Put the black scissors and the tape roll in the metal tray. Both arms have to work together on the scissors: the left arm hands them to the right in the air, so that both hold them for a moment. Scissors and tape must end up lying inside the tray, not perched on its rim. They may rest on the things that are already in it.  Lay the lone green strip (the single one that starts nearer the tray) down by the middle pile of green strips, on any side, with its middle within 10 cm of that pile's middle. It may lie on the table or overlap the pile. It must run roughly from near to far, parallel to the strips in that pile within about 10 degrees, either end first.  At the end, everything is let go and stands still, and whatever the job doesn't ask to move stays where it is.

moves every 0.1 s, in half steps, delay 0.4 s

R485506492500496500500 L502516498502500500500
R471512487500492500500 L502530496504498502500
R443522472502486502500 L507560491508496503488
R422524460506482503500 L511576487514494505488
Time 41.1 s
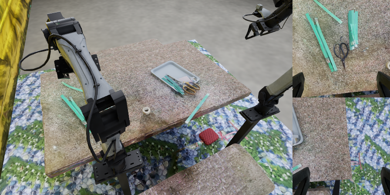C547 R644601457484588545593499536098 L438599377483588545594500535098

R397530443506478503495 L516606480516490506481
R386538438506476505495 L518626478518488506487
R380546436504478504494 L521642474518488504481
R380548436502480502500 L521646474516486504487
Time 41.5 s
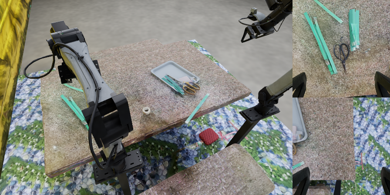C547 R637605455480589542590500543098 L438607377482586547594501535090

R380548436502480502495 L521636476516486504484
R379548440504480504500 L518628480514486501489
R377556441502480502495 L512604483512488501488
R377560441502478500500 L510590485510488501493
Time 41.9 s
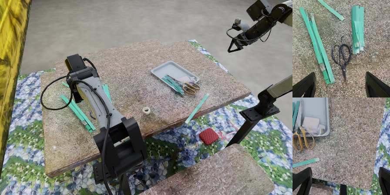C547 R615613444470588538579500562091 L440630375475579556592501539065

R375560441502478500495 L507562489510490501494
R375558441502476500500 L505546490508492501500
R375558439502474500495 L502522496506494501500
R373558439502472500500 L502508500
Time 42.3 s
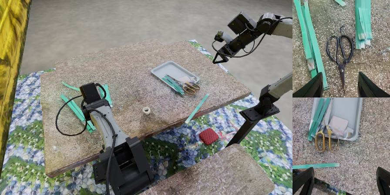C547 R592621432461586533566501575085 L443651372471574561590501543046

R369552439504472500495
R364544438504470504500 L498496504
R358532437505468509500 L500496504
R356532435505466509500 L500496504
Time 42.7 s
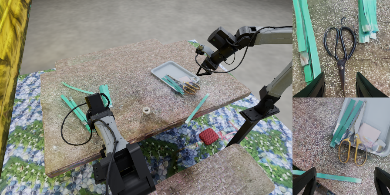C547 R570632421455586525551501586079 L444659370468572562589500545042

R354534433503462508494
R354538431503460506494
R362534432503462506494
R366530432503462508500
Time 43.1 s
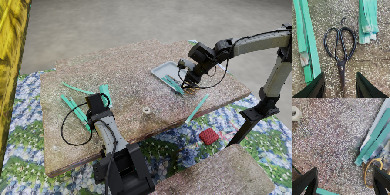C547 R548644410452586519537501593075 L444659370468572562589500546042

R385522440501466510500
R403516448501470508500
R426508460501478508500
R443502466501482506500
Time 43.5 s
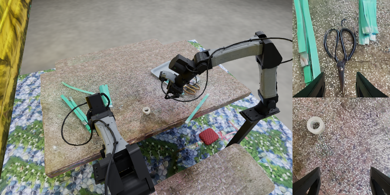C547 R526654400449585511520500598068 L444659370468571562588500547042

R466498476500486504500
R480494484500490504500
R487492489500494502500
R489492489
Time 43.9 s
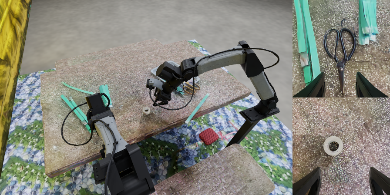C547 R511659394446584504507500600067 L444659371467571562588500547042

R489492491
R489494491
R491496491
R495498491
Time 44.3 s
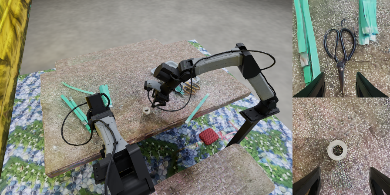C547 R509659393446584503504500600067 L444659371467571562588500547042

R498500496
hold
hold
hold
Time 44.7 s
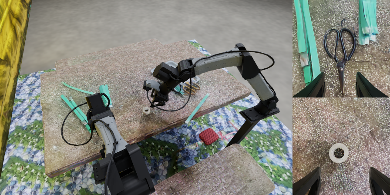C547 R508658392445583502503500600067 L444659371467571562588500547042

R488512499 L495514508
R474522495 L492526515
R463546492 L490552519
R457562488 L490576517492500497500
R473564491 L495578506490500495500
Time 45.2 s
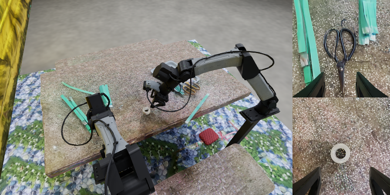C547 R508658391444583501503500600067 L444658371467570563588499547042

R486558497 L503568494490500495500
R494538501 L503552492494500497500
R502534502 L503540494
R510536503 L503528492494500497500
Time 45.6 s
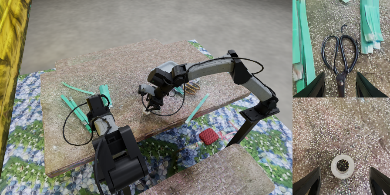C547 R502666390445584501502500600067 L441665376466568565588500547042

R512532501 L503518492494500497500
R510524503 L500506498
R510522503 L500506498
R510522503 L500504498
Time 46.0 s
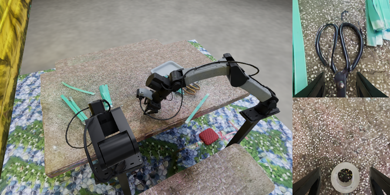C547 R499670389443582501501500600067 L441673375467570564588500547042

R510522503 L500504498
R508516503
R504506500
hold
